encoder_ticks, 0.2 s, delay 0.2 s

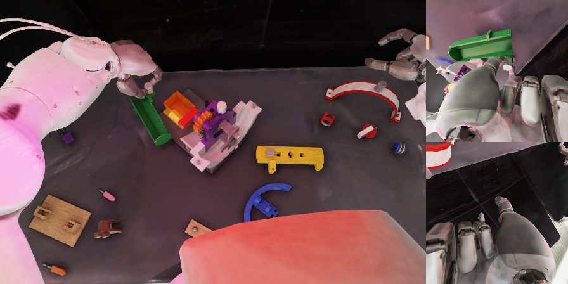R joints 86 -63 -9 80 -57 -18 -13, 620 -329 215, 52 50 -69, -75 66 -8, 52, tips -53 -64 201, -50 -127 201, -25 -78 96, -5 -81 91, 14 -87 81. L joints 108 -26 -64 55 -69 -13 30, 592 229 137, 4 -2 -100, 87 -49 5, 16, tips -43 82 193, -44 108 194, -26 76 99, -5 79 94, 13 84 84. Camera 175 75 803, 37 -1 -93, -3 -100 0
3025,1334,1946,2953,1398,1842,1896,52,-53,-64,201,-50,-127,201,-25,-78,96,-5,-81,91,14,-87,81,3275,1751,1321,2673,1257,1895,2388,16,-43,82,193,-44,108,194,-26,76,99,-5,79,94,13,84,84

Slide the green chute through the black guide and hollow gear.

3025,1334,1946,2953,1398,1842,1896,55,-53,-64,201,-50,-126,201,-25,-78,96,-5,-81,91,14,-87,81,3192,1870,1385,2456,1373,2079,2316,0,-44,81,194,-44,108,195,-26,76,99,-5,79,94,13,84,84
